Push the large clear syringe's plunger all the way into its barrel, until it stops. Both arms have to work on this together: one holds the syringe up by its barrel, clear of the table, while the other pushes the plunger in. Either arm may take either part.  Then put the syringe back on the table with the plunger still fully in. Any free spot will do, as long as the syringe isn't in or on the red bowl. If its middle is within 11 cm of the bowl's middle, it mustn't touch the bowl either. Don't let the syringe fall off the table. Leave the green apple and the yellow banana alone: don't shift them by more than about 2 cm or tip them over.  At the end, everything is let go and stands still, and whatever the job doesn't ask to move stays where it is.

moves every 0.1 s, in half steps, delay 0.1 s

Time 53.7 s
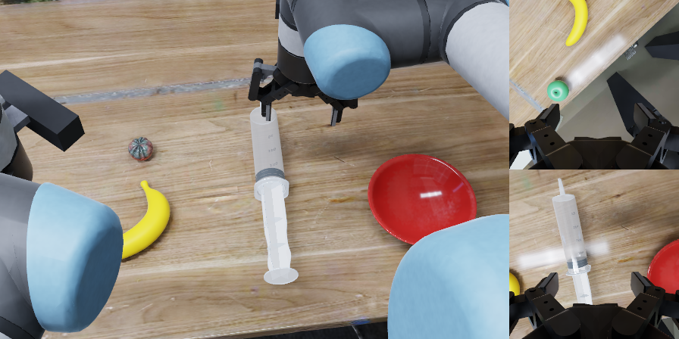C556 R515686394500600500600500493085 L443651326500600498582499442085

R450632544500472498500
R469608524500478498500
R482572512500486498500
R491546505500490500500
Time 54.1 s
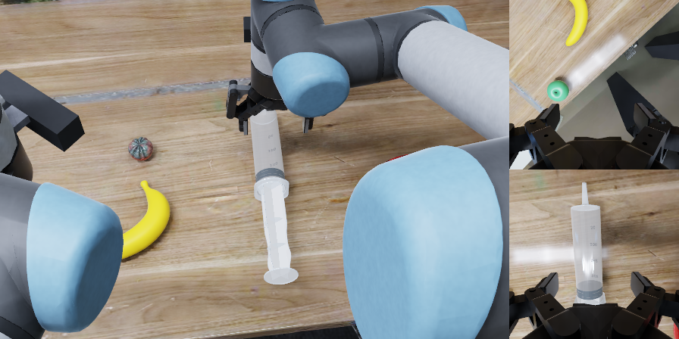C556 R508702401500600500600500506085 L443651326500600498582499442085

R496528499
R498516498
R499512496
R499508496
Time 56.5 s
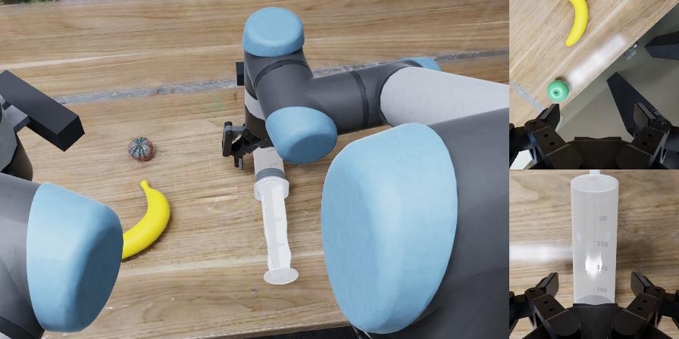C556 R506719397500600500600500509081 L443651326500600498582499442085

R500508500500500500460
R500504500500500500460
R500504500500500500460
R500502500500500500460
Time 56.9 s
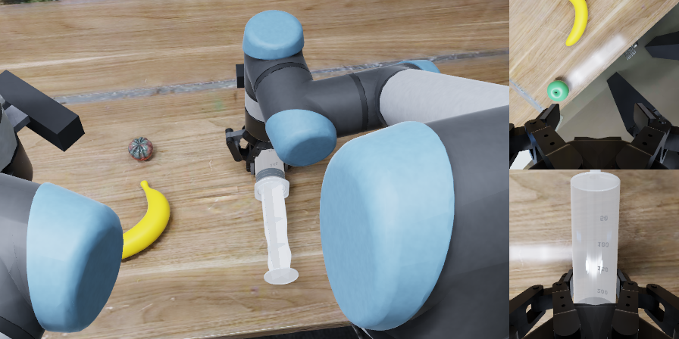C556 R506720397500600500600500509044 L443651326500600498582499442085

R500502500500500500460
R500500500500500500460
R500498500500500500460
R500498500500500500460
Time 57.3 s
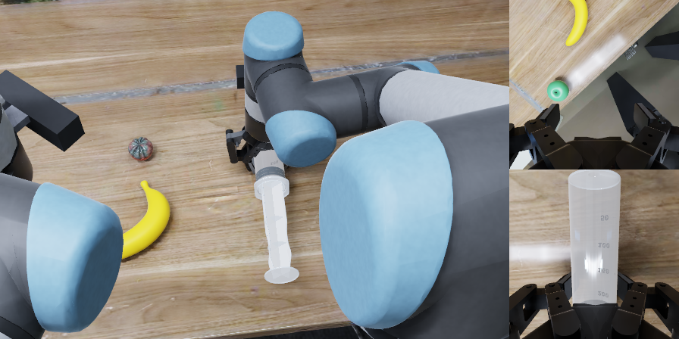C556 R506721397500600500600500509041 L443651326500600498582499442085

R500498500500500500460
R500484500 L507496507504500497460
R500472500 L516494516509500493460
R500434502498504500490 L539484539521500481460
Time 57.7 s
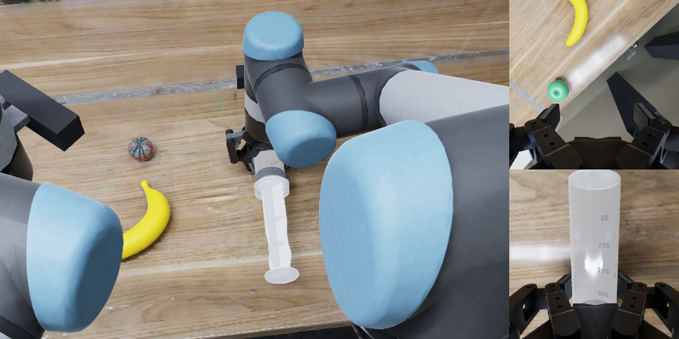C556 R506721397500600500600500509041 L443651327500600499582499442085

R500396502496506501490 L559474560532500470490
R499374504483528506490 L586466586546500458460
R502364502470550510490 L603460604557500449460
R504368503460570515490 L616458618564500442460
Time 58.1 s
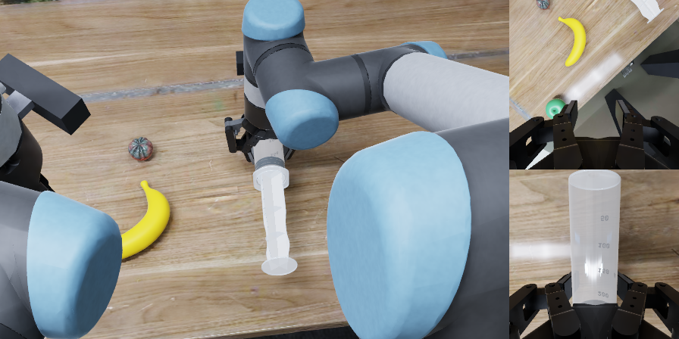C556 R506712396499600496600501505041 L450649333511599510581497442045

R507376505452582516490 L625460625569498438460
R511382508447588517490 L628468630569498436469
R517388510445592519490 L628478630571500437483
R526398518447588517490 L621494621566500440494
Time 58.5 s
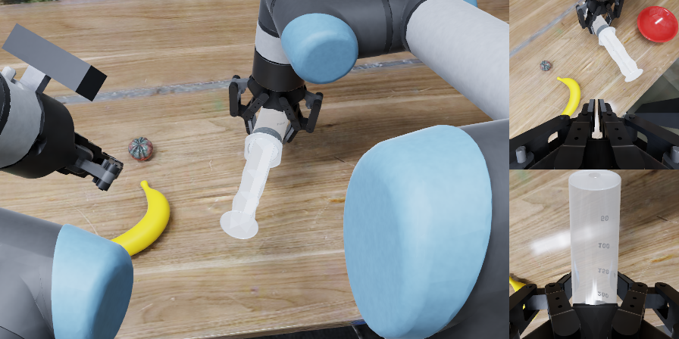C556 R506697396489597479596505474041 L464645349534587537581493441005

R535406523449584518490 L612508612562500444500
R541424526458568515490 L588516586548500454500
R543440528466554512490 L566522563537500465500
R533460523479536507490 L543518538525500477500
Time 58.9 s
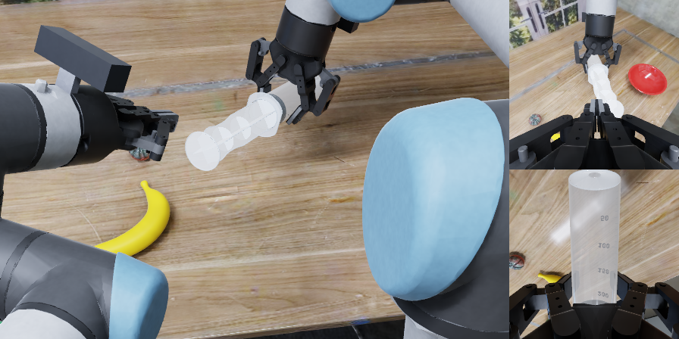C556 R509686398473590466582503442041 L478645363551564557579490440001

R524476517487522504490 L526514520514502486499
R515486510494512501490 L515508510507502493499
R509494507496506499490 L508506503
R507496505 L504504501
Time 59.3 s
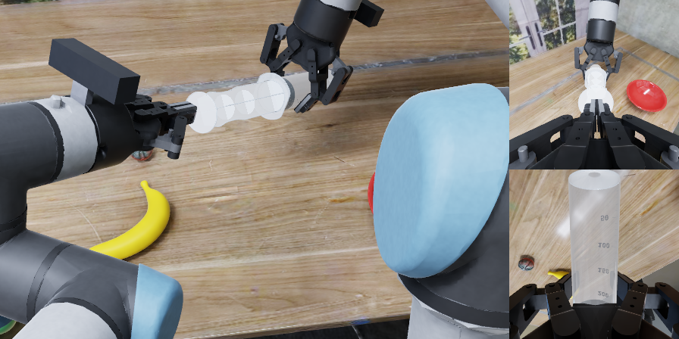C556 R512683400467587463574500433041 L482646366556555562578489438001

R505498505
R505498505
R504500503
hold
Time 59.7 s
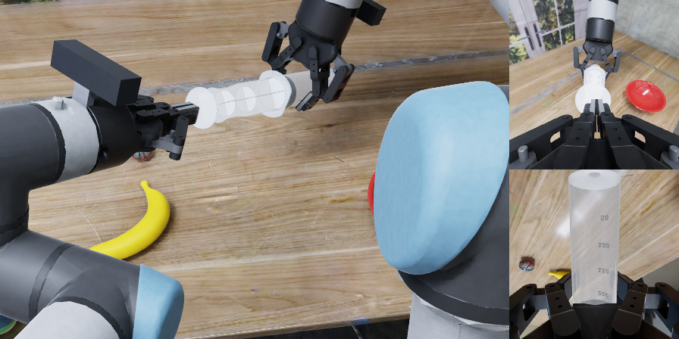C556 R513683401467587463574499432041 L482647366557555561578489438001

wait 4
L503502506
L506504513
L517512522
L526518534
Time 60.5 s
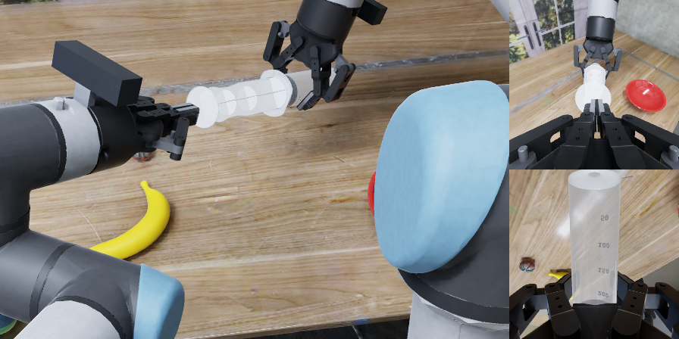C556 R513683401467587463574499432041 L482647367557555561578489438001

L533524539
L539528543
L540530546
L542532546
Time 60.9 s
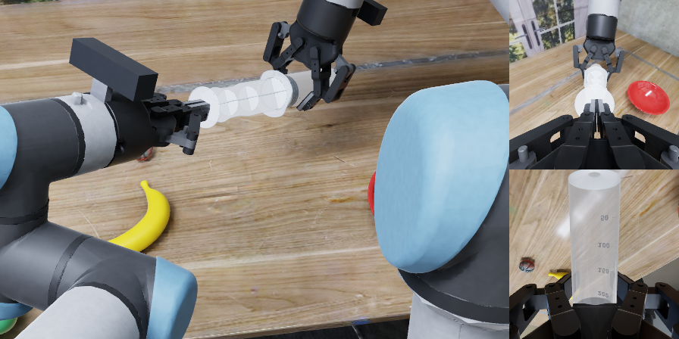C556 R513683401467587463574499432041 L485651371557556561578489438001

L542534546
L544534546
L544534546
L544534546
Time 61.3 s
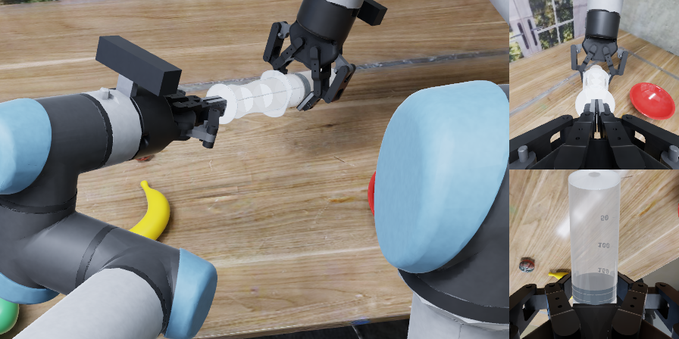C556 R513683401467587463574499432041 L490655376557556561578489438001

L544534546
L542534546
L542534546
L542536546
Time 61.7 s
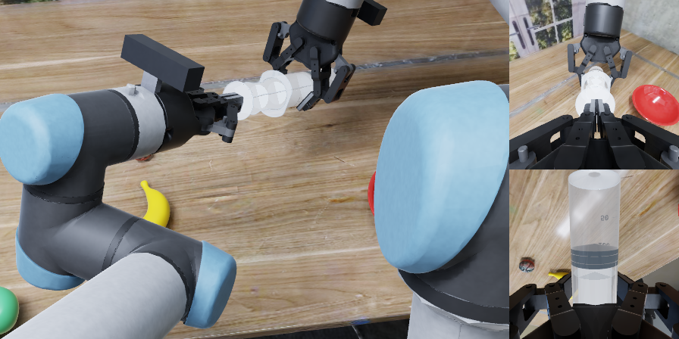C556 R513683401467587463574499432041 L495660381557556561578489438001

L541534544
L539532541
L534526535
L528520530
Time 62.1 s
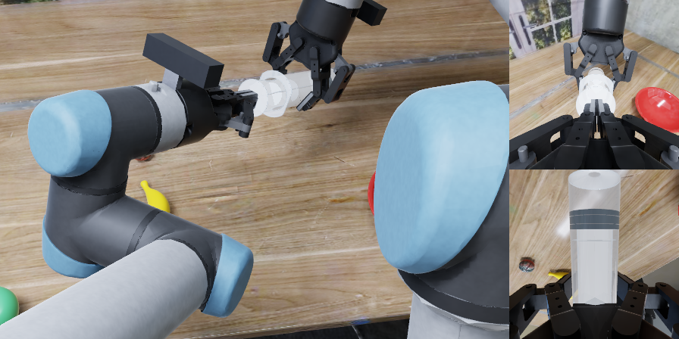C556 R513683401467587463574499432041 L499664386557555561578489438001

L525516525
L521512521
L516508516
L511504511
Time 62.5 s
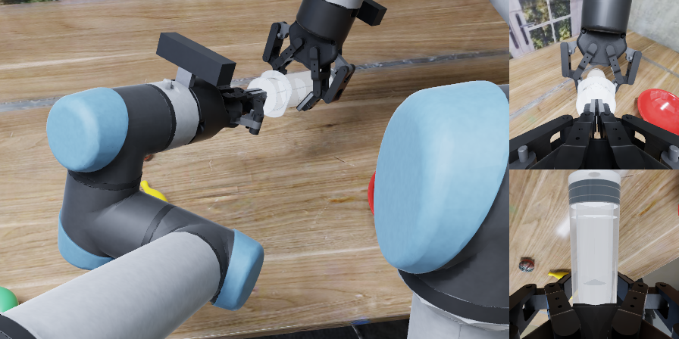C556 R513683401467587463574499432041 L502666389557556561578489438001

L507500507
L505498505
L506500503
L504500503
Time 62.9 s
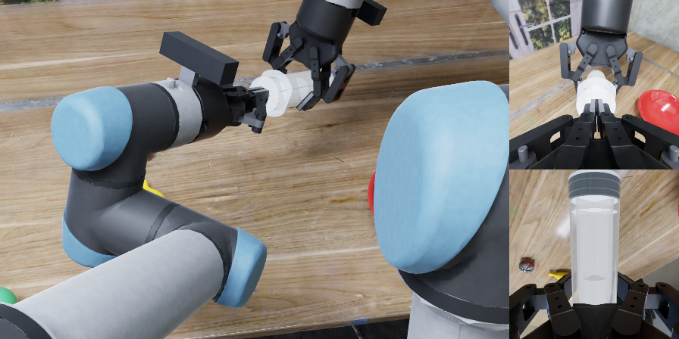C556 R513683401467587463574499432041 L503667390557555561578489438001

L504500503
L504500503
L504500503
L504500503
L504500503
L504500503
L504500503
L499494496
L491488489
R493504495504496501490 L470472466500500502499
R483510490508490499490 L451458445497500504499
R472528484519472496490 L421444413486500512540
R464546479527458491490 L398436388477500523540
R464564479538440487490 L376438367463500535540
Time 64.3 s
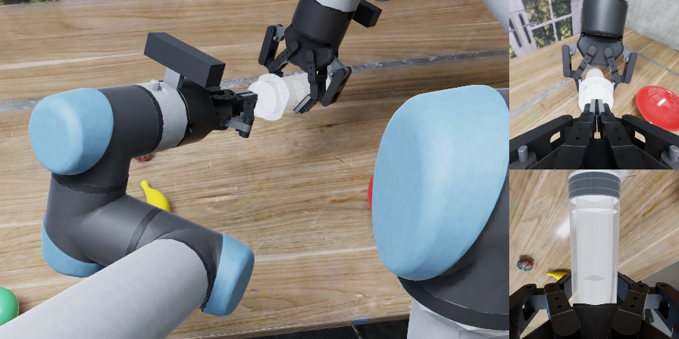C556 R511684400469588464577501436041 L497663384555558560578489438001

R468576482545428484490 L364440353452500544540
R476584487551420482490 L355450342443500553540
R483588492553414481490 L350456337436502558540
R489596494555412481490 L345462332434502560540
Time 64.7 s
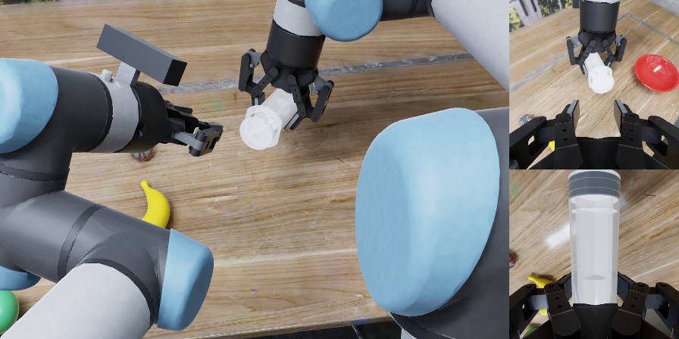C556 R507693397483595473591505460041 L482656368544576548580491440041

R494602497555412481490 L341466328431502562540
R496616499546426484490 L341472328433502562530
R498628500538440487490 L341476328436502558516
R498616500525460491490 L355480344445502549500
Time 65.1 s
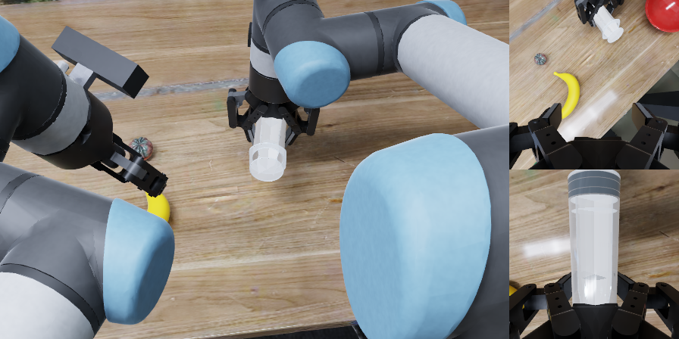C556 R506705397496600492600503495041 L464654349522595523581495442081

R500604500515476494490 L369484360454502540500
R500582498506488497490 L398488390468502530500
R502564498502494498490 L422490417479500521500
R502546498 L450492447488500513500
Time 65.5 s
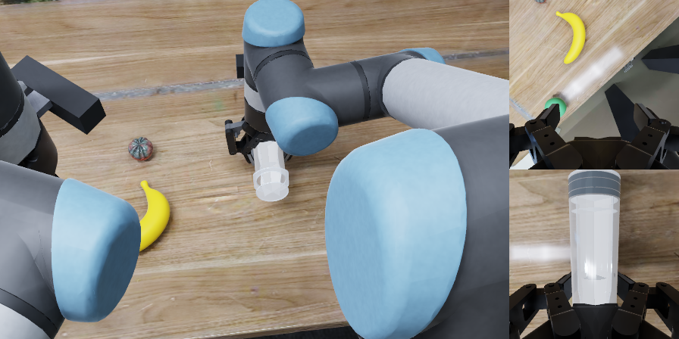C556 R506716397500600500600500508041 L448652331504600502582498442085

R502532498 L472494470495500507500
R502522498 L486494486
R502516498 L493494495
R502512500 L496496497
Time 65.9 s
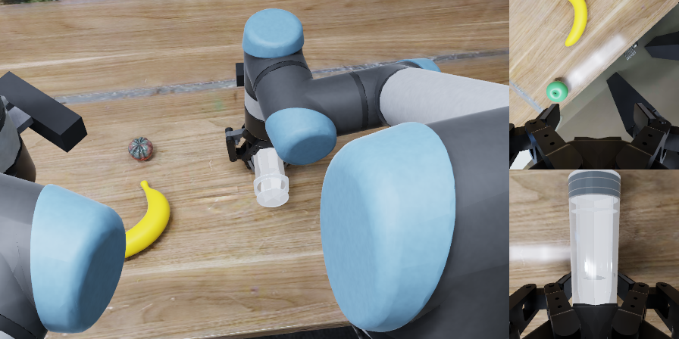C556 R506720397500600500600500509041 L443652326500600498582499442085

R500510500 L498496500
R500506500 L500496500
hold
hold
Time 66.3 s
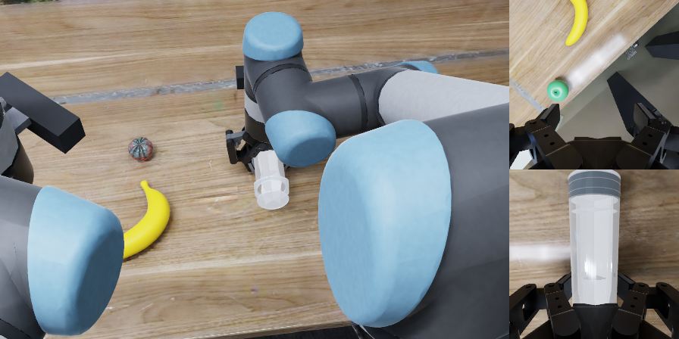C556 R506721397500600500600500509041 L443652326499600498582500442085

hold
hold
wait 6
R500496500500500500540
R500496500500500500540
